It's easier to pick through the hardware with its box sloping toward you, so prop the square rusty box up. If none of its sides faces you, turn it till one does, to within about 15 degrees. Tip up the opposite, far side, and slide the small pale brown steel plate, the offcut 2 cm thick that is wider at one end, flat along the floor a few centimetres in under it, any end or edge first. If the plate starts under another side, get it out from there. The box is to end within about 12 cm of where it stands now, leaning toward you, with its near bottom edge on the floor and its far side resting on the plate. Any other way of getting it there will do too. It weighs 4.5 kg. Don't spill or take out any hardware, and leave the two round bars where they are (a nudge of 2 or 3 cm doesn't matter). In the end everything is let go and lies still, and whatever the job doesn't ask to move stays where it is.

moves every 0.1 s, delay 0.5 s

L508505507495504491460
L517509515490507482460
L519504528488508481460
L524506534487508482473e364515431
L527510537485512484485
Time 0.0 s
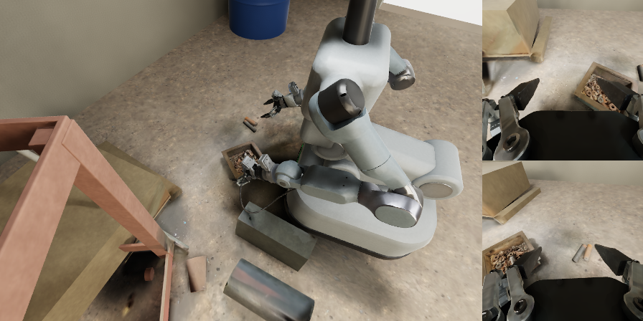C555 R525729497421558521525499597102e670653468 L492732399431560540550499587102e614653323

L539522529478516481494e293503467
L547532521469519480500e293503513
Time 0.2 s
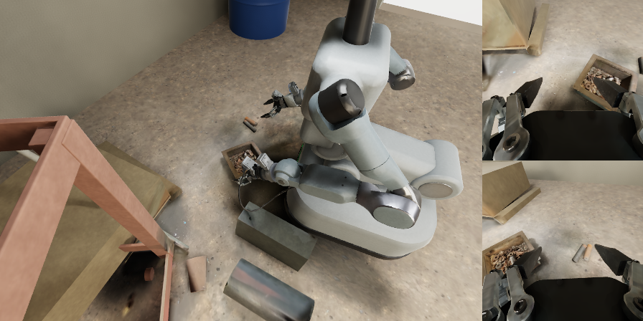C555 R525729497421558521525499597102e670653468 L497736400443573537554499584073e610656321

L547537511462522481500e310504552
L543540505459522486500e344509581
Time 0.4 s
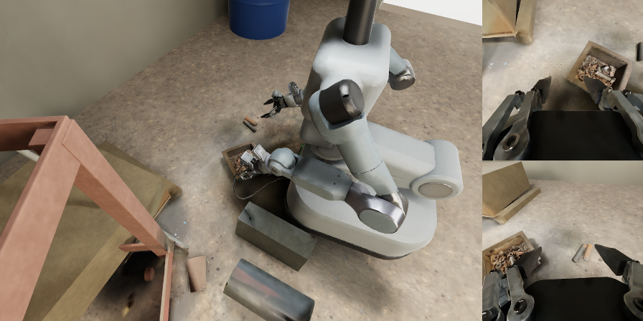C555 R525729497421558521525499597102e670653468 L500736407452580535555497583052e595661315

L535538504458522491500e351493608
L526535513470520499500e393492603
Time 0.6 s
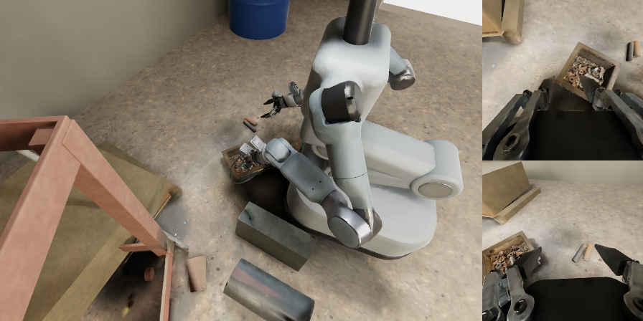C555 R525729497421558521525499597102e670653468 L504736417461585536560494580047e570664309

L514532516481516506500e437494585
L513529516491512506500
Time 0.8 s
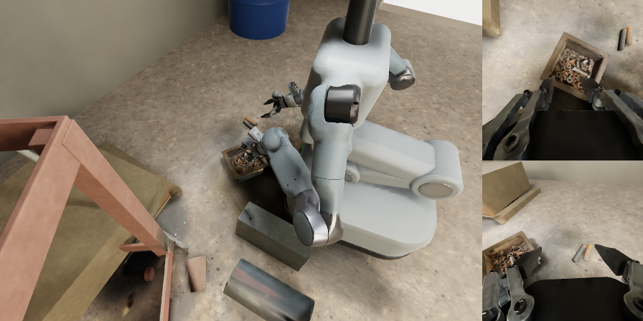C555 R525729497421558521525499597102e670653468 L513740424475592529565494575047e545667313

L517526516495509504500
L512520512497510502500e492500531
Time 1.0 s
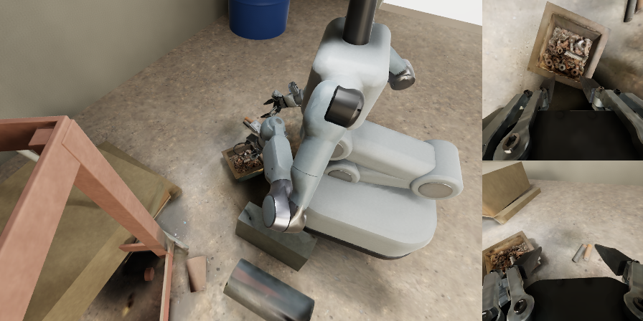C555 R525729497421558521525499597102e670653468 L524746426487599511574502568047e522668329

L510515507498512501500e484491526
L498507502499508502500
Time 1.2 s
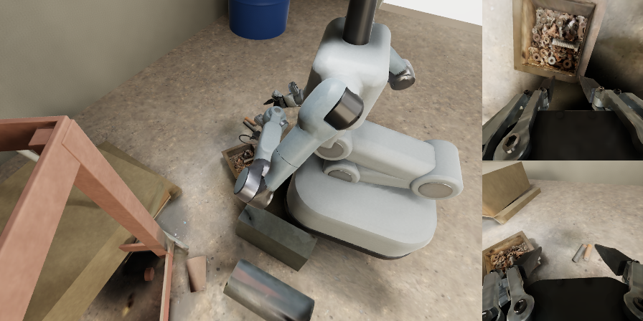C555 R525729497421558521525499597102e670653468 L526751429485599500580512559047e510668342

L500502501
hold
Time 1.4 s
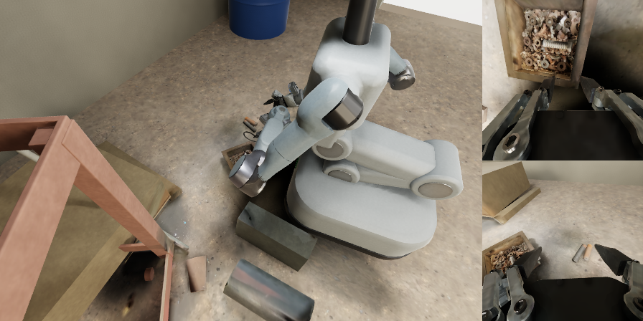C555 R525729497421558521525499597102e670653468 L530757434480598497584519551047e506669354

hold
hold
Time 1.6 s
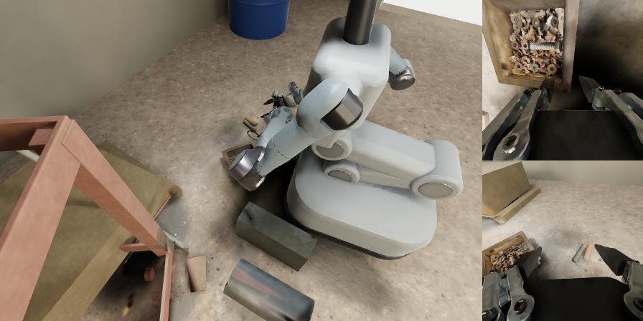C555 R525729497421558521525499597102e670653468 L533760435481598497587519545047e505669358

L498505499498499501500
L498510497497499501500
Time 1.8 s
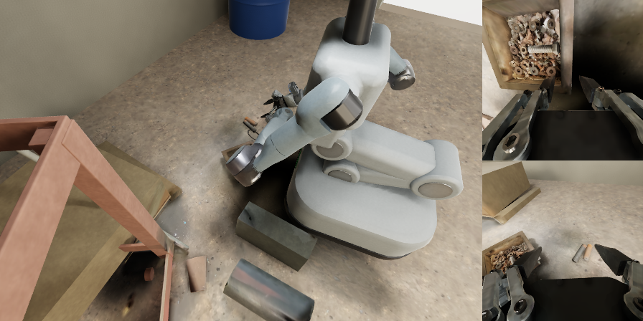C555 R525729497421558521525499597102e670653468 L533761435480598497589520541047e503668361

L499516496497499501500e492494516
L499520494497498501500e489492519
L494516497
L495514497
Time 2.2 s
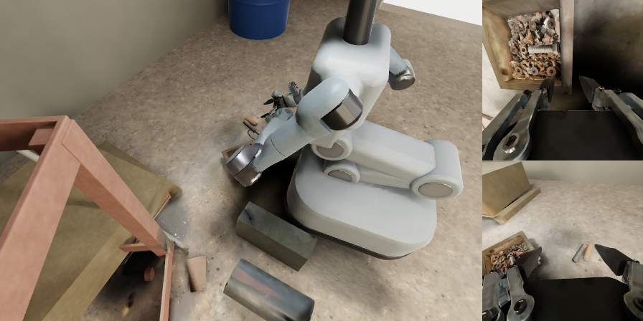C555 R525729497421558521525499597102e670653468 L532762435479598496589521541047e503668361

L498507499499500500460e493494509
L501503499499500500460e493494509
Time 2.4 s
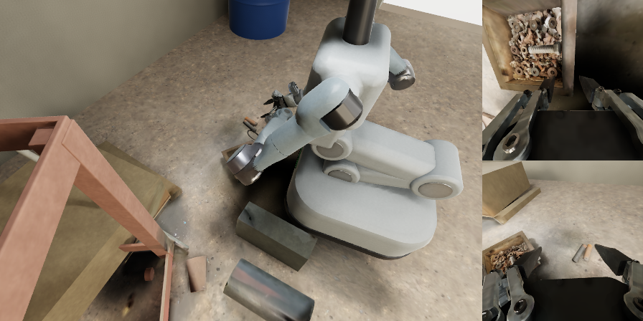C555 R525729497421558521525499597102e670653468 L532764435479598495588522541047e503668363

L499500501500501500465
L499500500500500500478
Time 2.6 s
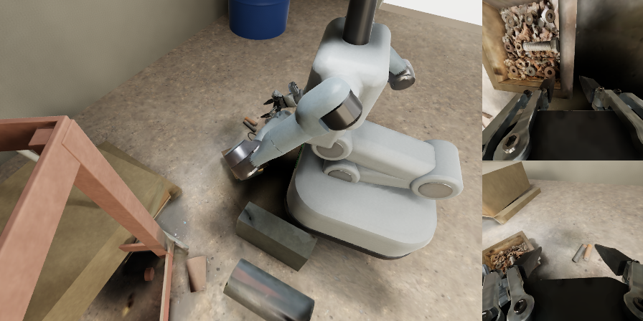C555 R525729497421558521525499597102e670653468 L532768434478597492588523542047e501667367

L500500500500500500478
L500500500500500500478
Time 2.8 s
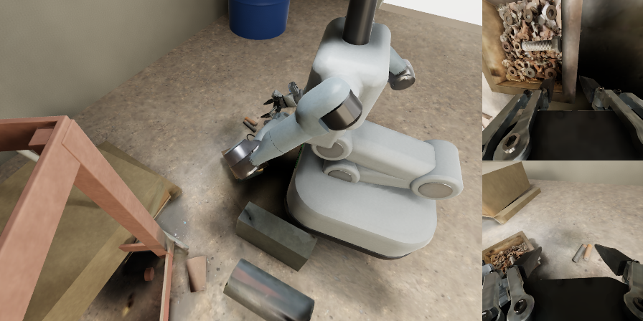C555 R525729497421558521525499597102e670653468 L531770433478597492588523542035e500666368

L499499500
hold
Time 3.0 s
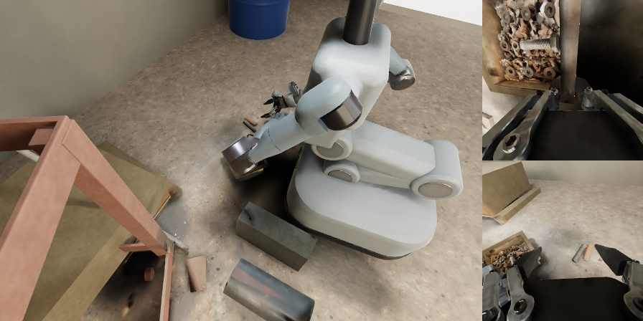C555 R525729497421558521525499597102e670653468 L531770433478597492588524541023e499665369

L498497499e488487510
L497495499e484483512
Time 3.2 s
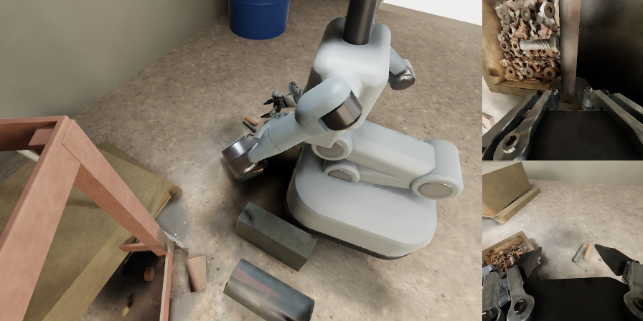C555 R525729497421558521525499597102e670653468 L531770433478597492588524541023e498664370

L496493499
L496492499
L496493501
L497494502e494493505
L497495502e494493506
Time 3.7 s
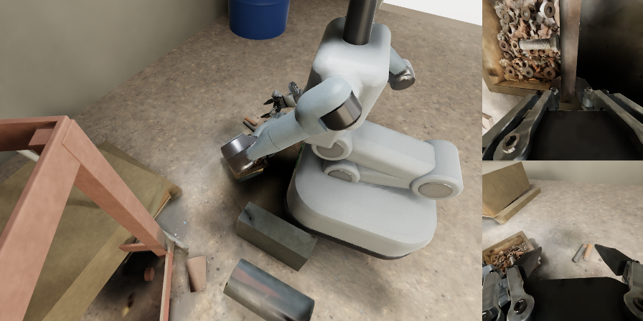C555 R525729497421558521525499597102e670653468 L531770433479597492588523541024e496662372

L497496502
L498496502
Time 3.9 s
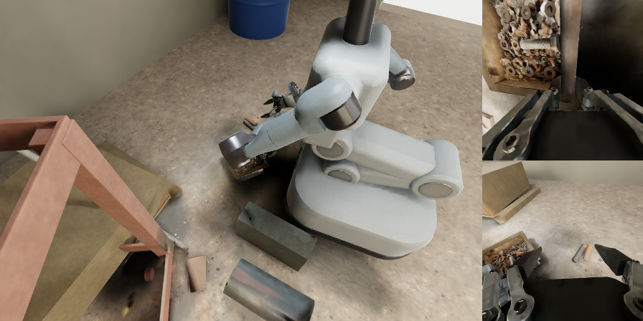C555 R525729497421558521525499597102e670653468 L531769433479597491588523541024e495661372

L498496503
L498496503
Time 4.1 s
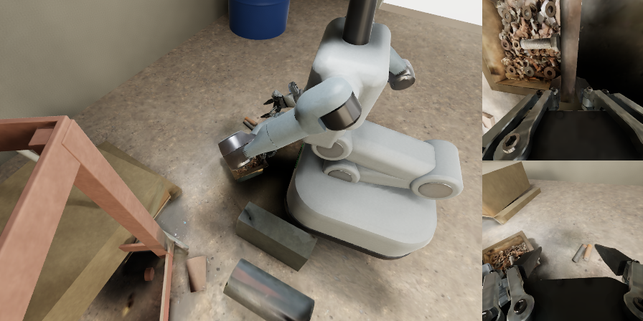C555 R525729497421558521525499597102e670653468 L531769432479597491588523541024e495660372

L499497503
L499498502
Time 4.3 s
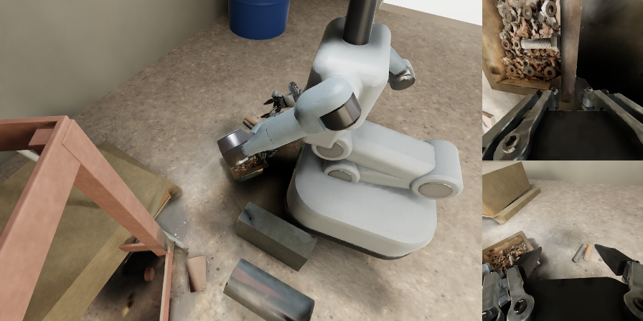C555 R525729497421558521525499597102e670653468 L531769432479597491588523541024e494659373

L499499502
L499499502
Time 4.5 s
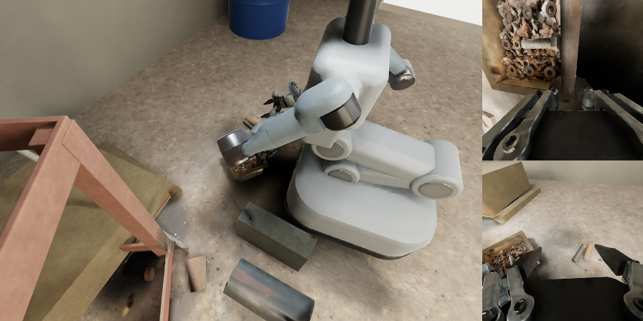C555 R525729497421558521525499597102e670653468 L531769432478597491588523541024e494659373

L499499502
L500499502
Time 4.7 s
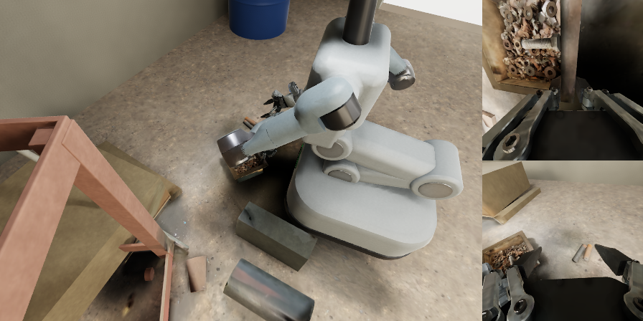C555 R525729497421558521525499597102e670653468 L530768432478597491588524541024e494659373

hold
L500500503501499500490
L501499505501498500490
L502499508500495500490
L503499511500494499490e500498514
L503500511500494499490e499497514
L503500510500495499490
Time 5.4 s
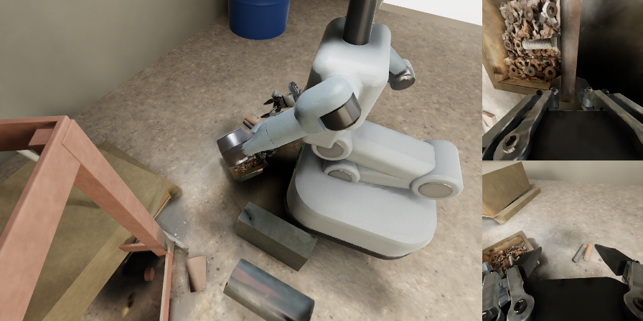C555 R525729497421558521525499597102e670653468 L530768432478597491588524541023e494659373

L503501509500494499490
L503500511501494499490
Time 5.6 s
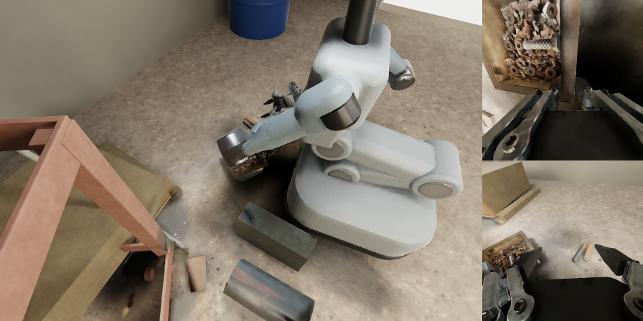C555 R525729497421558521525499597102e670653468 L530767434478597491587523544023e494659375

L503500510501494499490
L503501510500494499490
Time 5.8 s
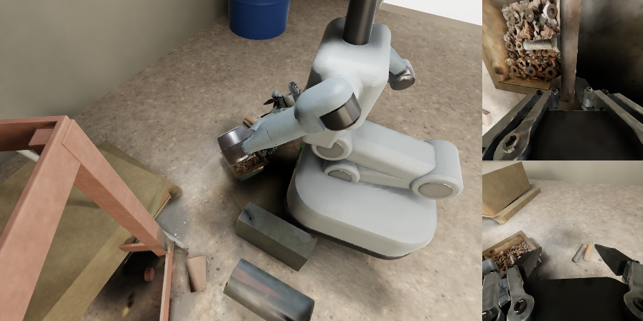C555 R525729497421558521525499597102e670653468 L531767436479597491585523548023e494659377

L503501510500493499490e502499512
L503501510500493499490e501498513
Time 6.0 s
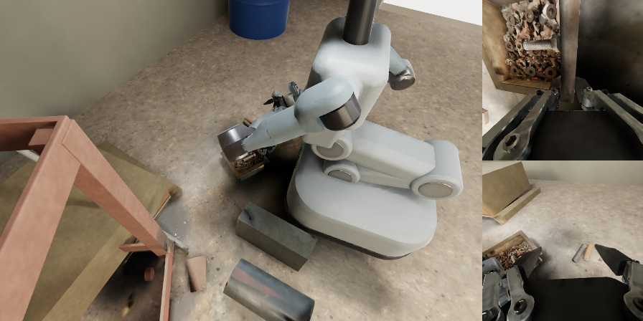C555 R525729497421558521525499597102e670653468 L531767439480597490583522552023e494659379

L502500510500494499490
L502501510500495499490
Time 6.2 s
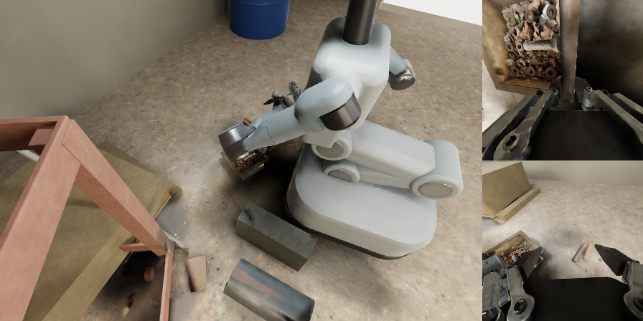C555 R525729497421558521525499597102e670653468 L531766441481598490581522554023e495659380

L501501511500494499490
L501501511500494499490
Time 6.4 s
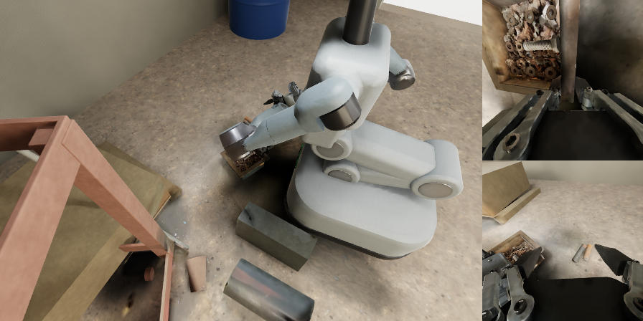C555 R525729497421558521525499597102e670653468 L532766443482598489579521558023e495660381

L501500510501494499490
L499503505500493499490
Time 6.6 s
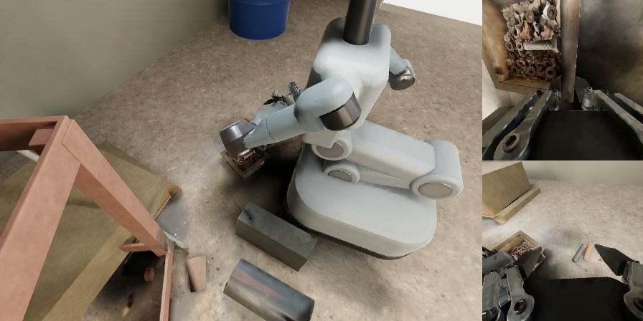C555 R525729497421558521525499597102e670653468 L532766445482598489576521562023e496659384

L502507501498493499482e501498509
L501507501498494499500e500497510
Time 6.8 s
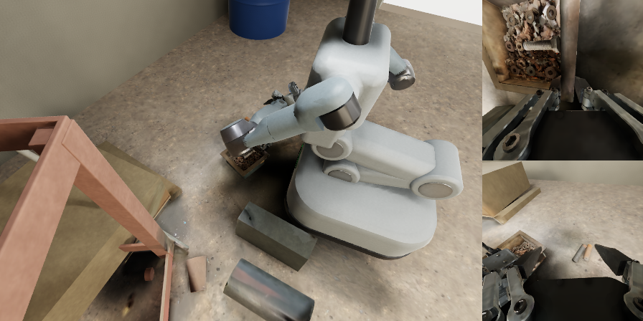C555 R525729497421558521525499597102e670653468 L532766448483598488574520565023e496660385

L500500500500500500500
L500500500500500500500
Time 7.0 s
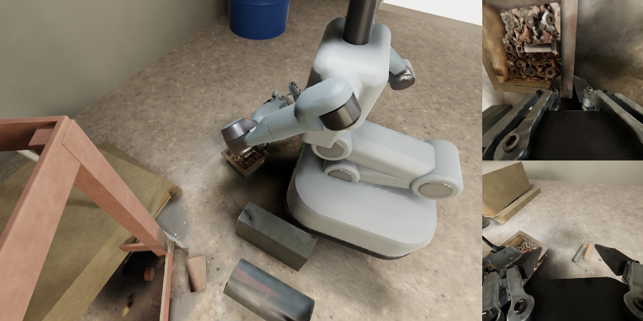C555 R525729497421558521525499597102e670653468 L532764452484598490571518568021e497660387

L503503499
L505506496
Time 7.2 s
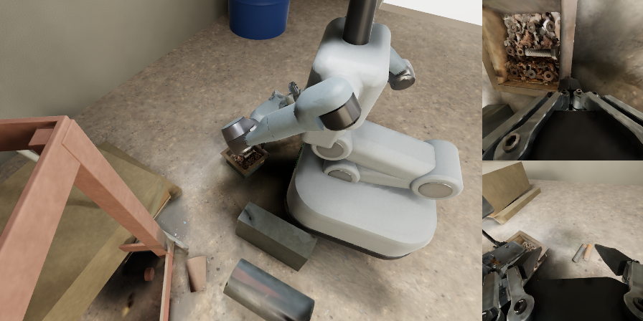C555 R525729497421558521525499597102e670653468 L531764454485598489567518572001e497660388

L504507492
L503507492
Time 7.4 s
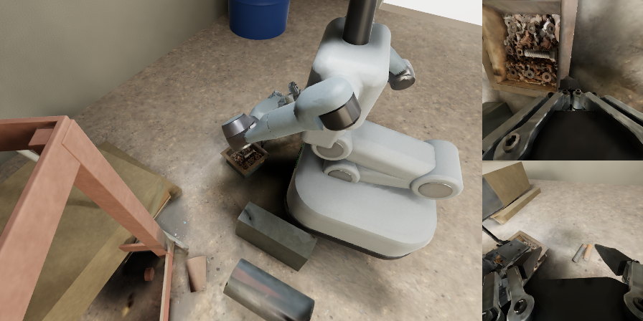C555 R525729497421558521525499597102e670653468 L531763457485598490565518573000e497658390

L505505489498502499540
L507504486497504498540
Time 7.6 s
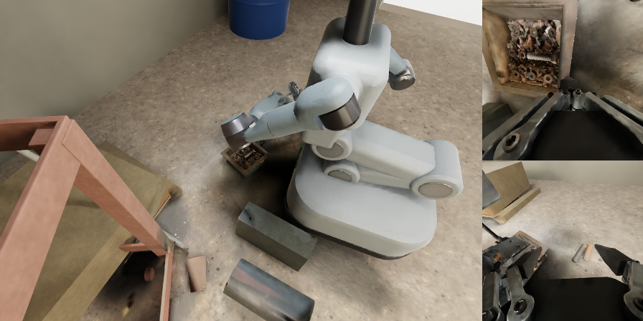C555 R525729497421558521525499597102e670653468 L530762458484598490565518573000e496658391

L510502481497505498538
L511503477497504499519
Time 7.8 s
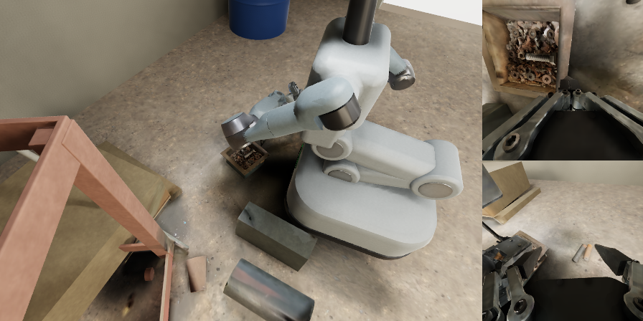C555 R525729497421558521525499597102e670653468 L530762458484598490565518574000e496658391

L510511477497505499507
L509517481498505499500e499499498
L505523485498503499500e501502499
